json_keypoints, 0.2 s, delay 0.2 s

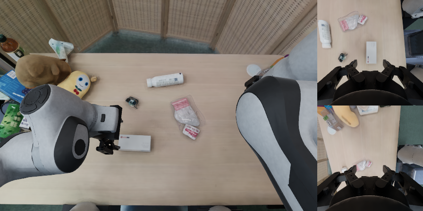R 334 -253 310, 2 2 -100, -100 2 -2, 85. L 301 124 158, 1 -29 -96, -100 1 -1, 85. Camera 164 -19 797, 36 1 -93, 3 -100 0
{"right": {"points": [331.7, -255.5, 429.6, 386.0, -254.6, 310.4, 281.1, -252.3, 308.8]}, "left": {"points": [300.6, 159.3, 272.6, 249.0, 124.5, 157.4, 353.9, 123.5, 158.5]}}

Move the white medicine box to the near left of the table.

{"left": {"points": [297.9, 148.1, 201.4, 245.0, 107.4, 88.7, 349.9, 105.5, 89.0]}}
